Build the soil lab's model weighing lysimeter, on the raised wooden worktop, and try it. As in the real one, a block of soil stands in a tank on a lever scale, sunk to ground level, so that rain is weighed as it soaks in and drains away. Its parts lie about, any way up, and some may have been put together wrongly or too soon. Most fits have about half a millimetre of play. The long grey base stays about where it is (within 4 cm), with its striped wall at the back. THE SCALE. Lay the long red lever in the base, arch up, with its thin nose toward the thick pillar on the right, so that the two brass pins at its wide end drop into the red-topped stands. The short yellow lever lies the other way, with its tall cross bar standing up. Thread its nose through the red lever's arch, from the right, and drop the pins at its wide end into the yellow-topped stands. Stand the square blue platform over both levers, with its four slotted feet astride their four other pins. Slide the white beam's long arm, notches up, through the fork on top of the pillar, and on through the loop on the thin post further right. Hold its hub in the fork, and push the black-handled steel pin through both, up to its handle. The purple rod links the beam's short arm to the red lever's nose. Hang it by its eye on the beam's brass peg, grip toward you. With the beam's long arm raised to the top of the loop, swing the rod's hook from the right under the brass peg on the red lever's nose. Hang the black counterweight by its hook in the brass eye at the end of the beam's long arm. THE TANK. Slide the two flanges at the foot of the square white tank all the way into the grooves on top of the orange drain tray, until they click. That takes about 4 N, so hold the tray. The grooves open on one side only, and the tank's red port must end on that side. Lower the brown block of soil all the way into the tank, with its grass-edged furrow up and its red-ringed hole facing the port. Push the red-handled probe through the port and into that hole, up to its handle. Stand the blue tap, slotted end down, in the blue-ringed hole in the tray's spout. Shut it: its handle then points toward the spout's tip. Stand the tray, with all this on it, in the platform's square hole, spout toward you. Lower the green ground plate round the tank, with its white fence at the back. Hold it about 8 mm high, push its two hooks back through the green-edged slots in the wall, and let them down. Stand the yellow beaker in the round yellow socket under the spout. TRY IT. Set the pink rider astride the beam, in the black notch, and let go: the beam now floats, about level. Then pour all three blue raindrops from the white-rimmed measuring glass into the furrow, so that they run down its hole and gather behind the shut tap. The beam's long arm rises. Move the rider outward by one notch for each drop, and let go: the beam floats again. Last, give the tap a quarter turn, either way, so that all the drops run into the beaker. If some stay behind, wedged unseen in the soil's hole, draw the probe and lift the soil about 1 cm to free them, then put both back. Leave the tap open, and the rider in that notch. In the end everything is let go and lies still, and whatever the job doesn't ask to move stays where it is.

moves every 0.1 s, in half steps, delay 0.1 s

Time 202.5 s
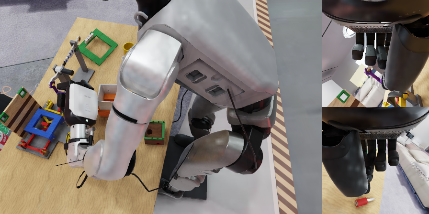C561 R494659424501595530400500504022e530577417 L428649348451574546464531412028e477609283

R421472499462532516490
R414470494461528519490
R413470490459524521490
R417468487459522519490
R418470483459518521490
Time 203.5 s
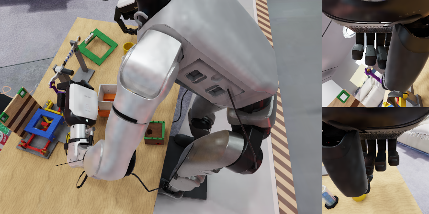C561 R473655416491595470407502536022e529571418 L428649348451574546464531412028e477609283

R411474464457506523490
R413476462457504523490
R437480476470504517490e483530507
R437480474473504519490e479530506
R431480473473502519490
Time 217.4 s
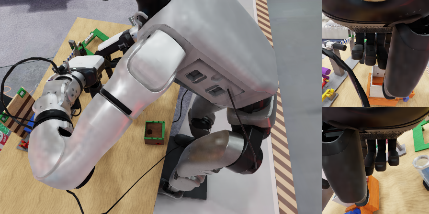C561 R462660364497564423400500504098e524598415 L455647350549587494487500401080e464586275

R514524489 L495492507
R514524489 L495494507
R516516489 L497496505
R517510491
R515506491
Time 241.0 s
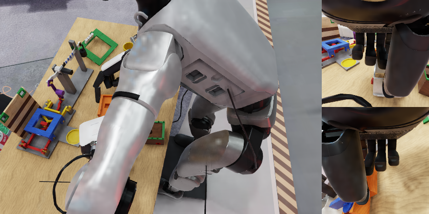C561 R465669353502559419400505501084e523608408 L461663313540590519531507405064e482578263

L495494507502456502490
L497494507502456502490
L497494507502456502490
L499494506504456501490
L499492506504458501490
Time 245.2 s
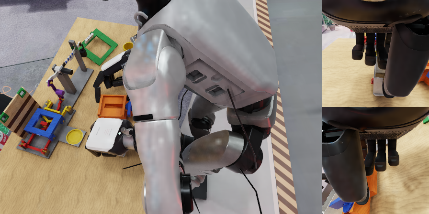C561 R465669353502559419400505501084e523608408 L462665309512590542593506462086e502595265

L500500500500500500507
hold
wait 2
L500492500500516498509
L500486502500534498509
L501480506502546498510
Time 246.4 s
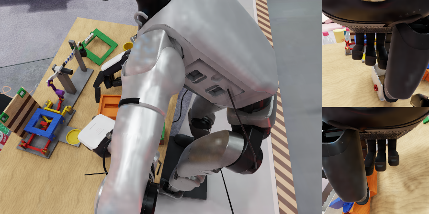C561 R465669353502559419400505501084e523608408 L460661312531589532567503426097e487579261

L501494506501546496500
L501496504502548498500
L500498502502548498500
L500500498499550496500
L497502496499548496500
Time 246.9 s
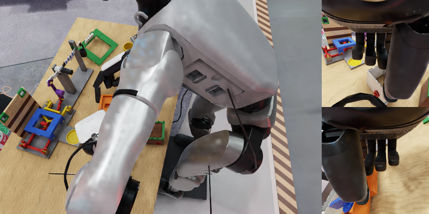C561 R465669353502559419400505501085e523608408 L460660316543588519534504406097e481575263

L497502494497548496500
L497502492498548498500
L495500493498548498500
L493504493497546496500
L492504491497544496500
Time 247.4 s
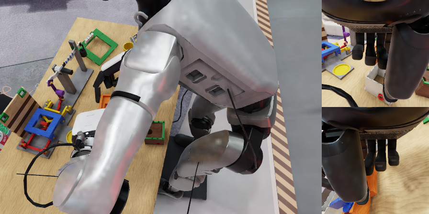C561 R465669353502559419400505501085e523608408 L460661318549587504501504400097e477579265

L492506491497544496495
L492506489497544496495
L493506493499544496493
L494506489497542496494
L494502489497526496500
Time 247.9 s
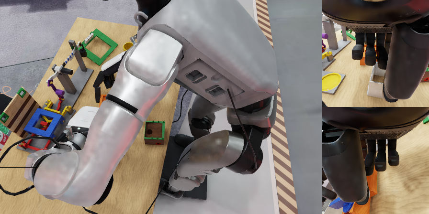C561 R465669353502559419400505501085e523608408 L461663320548586486465505407093e471587270

L492498491498510498500
L489494498
L483490509504496501500
L484490511505494503500
L482490511505494503500
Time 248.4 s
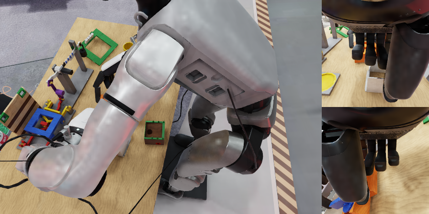C561 R465669353502559419400505501085e523608408 L462664318549585481459503409092e468588272

L484490513505494503500
L490492512
L493496507
L496498503
hold
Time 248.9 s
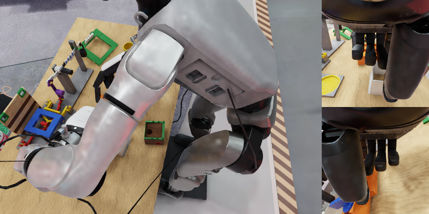C561 R465669353502559419400505501085e523608408 L461662320549586484461505408092e468588272

hold
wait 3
L502506502
L505512503
L507514503
L506518497
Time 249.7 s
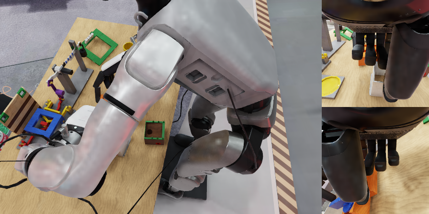C561 R465669353502559419400505501085e523608408 L461663321548586485462506408092e468589273

L505518493
L505516493
L503514493
L505510493498502498460
L505508493498502498460
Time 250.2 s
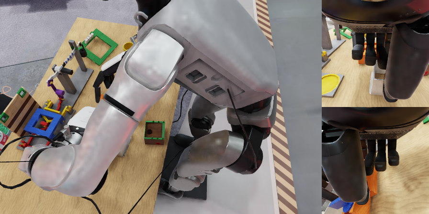C561 R465669353502559419400505501085e523608408 L461665321548586485462505408069e468590273

L503504495498502498460
L501504496498502498460
L503504495498502498460
L503504495498500500460
L501504496
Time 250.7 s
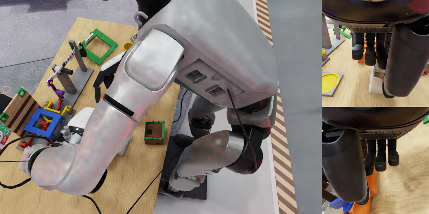C561 R465669353502559419400505501085e523608408 L461665321549586485461505408063e468590274

L502504498
L501504496
L502504498
L500484500
L498464500
L494450513502496500490
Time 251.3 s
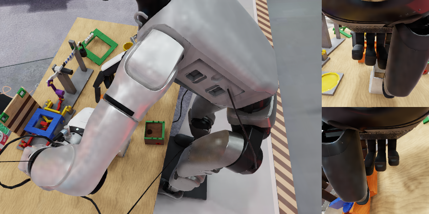C561 R465669353502559419400505501085e523608408 L461665318548586481461501408063e468589273

L489440532508490499490
L483448541508488499490
L479454542506486499490
L482468539506490499490
L483476533506492499490
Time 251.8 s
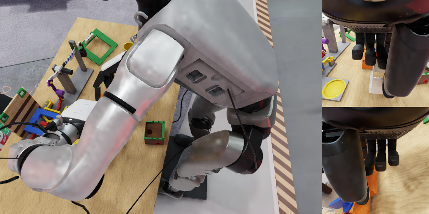C561 R465669353502559419400505501085e523608408 L458657323550585485468502405063e468585271

L485482529506492501490
L484484527506492501490
L487486520504494501490
L491488518504496501490
L492488515506498501490
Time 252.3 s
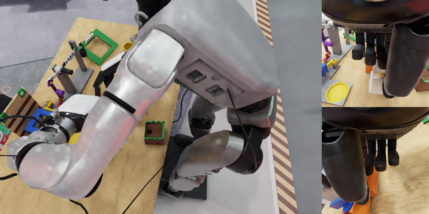C561 R465669353502559419400505501085e523608408 L456656325550585486471501404063e468585271

L494488515506498501490
L496488513506498501490
L494490511
L496490511
L497494507
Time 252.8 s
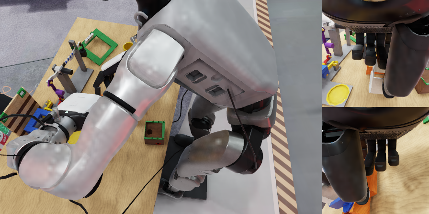C561 R465669353502559419400505501085e523608408 L455655326550586488472503404063e468585271

L497496505
L498498502
hold
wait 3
L501502504498500500490
L499502508496498503490
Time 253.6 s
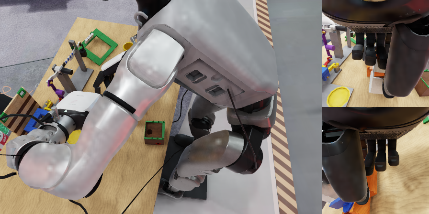C561 R465669353502559419400505501085e523608408 L455655327550586489472503404063e468585271

L500502514
L501500516
L502502514
L502502514
L502500514500500500490
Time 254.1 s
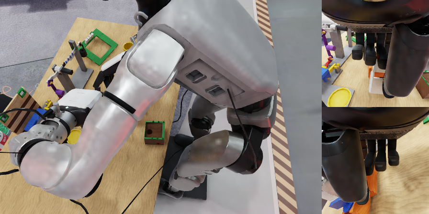C561 R465669353502559419400505501085e523608408 L455655329549587488473502404063e468585271

L502502514
L500500512500492500490
L500502510500486500490
L502500514502478500490
L501500516500474502490
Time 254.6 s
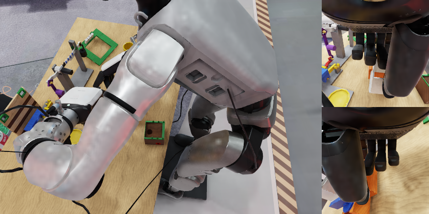C561 R465669353502559419400505501085e523608408 L455655331550586491480502402063e469585271

L499500516500482502490
L497500517501490504490
L497502521
L500500500500500500490
L500500500
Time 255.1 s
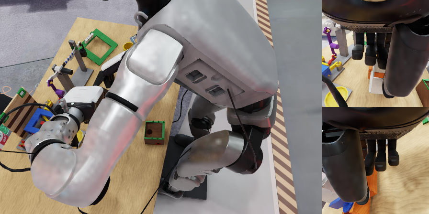C561 R464669353502559419400504501085e523608408 L455655331550586493487500401063e471583269

hold
hold
hold
hold
L496502503500502502490
L496500503500506502490
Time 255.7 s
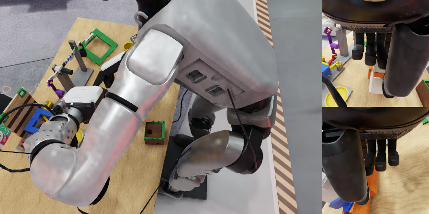C561 R464669353502559419400504501085e523608408 L455655331551586493487500401063e471584269

L494500503500508502490
L494500503500508500490
L494500501
L494500501
L494500501
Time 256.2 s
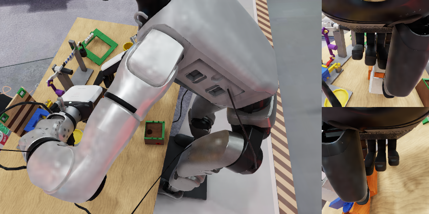C561 R464669353502559419400504501085e523608408 L455655332551586491482500402063e469585270

L494500501
L494500501
L494500501
L496500501
L496500501
L496500501
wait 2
L494498501
L494498499500502500490
L492498499
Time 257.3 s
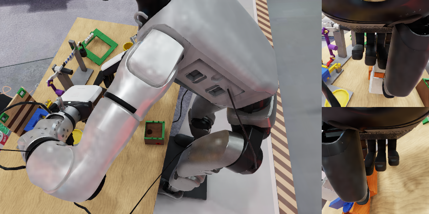C561 R464669353502559419400504501085e523608408 L454655332550586491481501402063e469585271

L495498495
L495498495
L495500495
L497500496
L497500496
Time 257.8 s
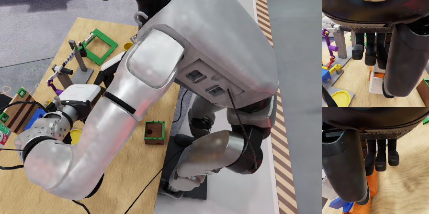C561 R464669353502559419400504501085e523608408 L454655332551586491481501402063e468585271

L497500496
L497500496
L497500496
L497500496
L497500496
L498500498
hold
L498500500
L501500504498494502490
L501500508500494502490
L502502512501494504490
L502500514
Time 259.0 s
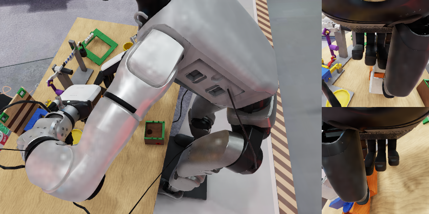C561 R464669353502559419400504501085e523608408 L454655332550586491483500401063e469585271

L501500516505496503490
L501500520
L502500522
L502500524
L502498526
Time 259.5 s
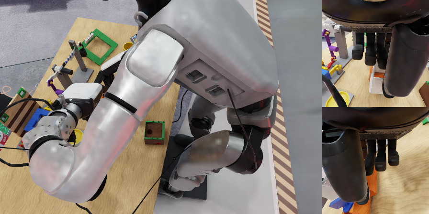C561 R464669353501559419400504501085e523608408 L454655334549587493485500401063e469585271

L502498524
L502500524
L502500526
L504500524
L504500522
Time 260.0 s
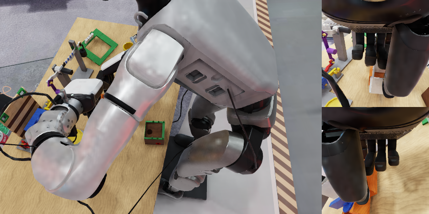C561 R464669353501559419400504502085e523608408 L454655338549587493485500401063e469587272

L502498524
L502500524
L502500524
L502500524
L502500522
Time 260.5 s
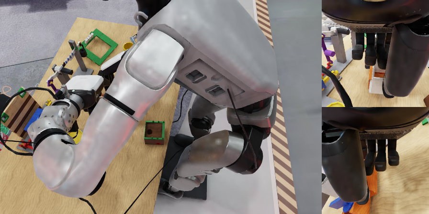C561 R464669353501559419400504502085e523608408 L454655341549587493485500401064e468588273

L502500524
L500500500500500500490
L500500500
hold
hold
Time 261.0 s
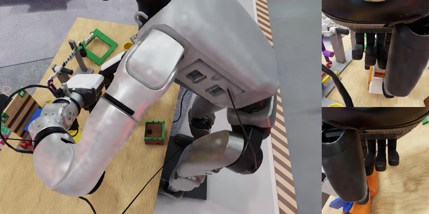C561 R464669353501559419400504502085e523608408 L454655341550587492485500401064e468588273

hold
L501500506504500501490
L504500510506498501490
L504500513506500501490
L503500520
L503500518
L503500520
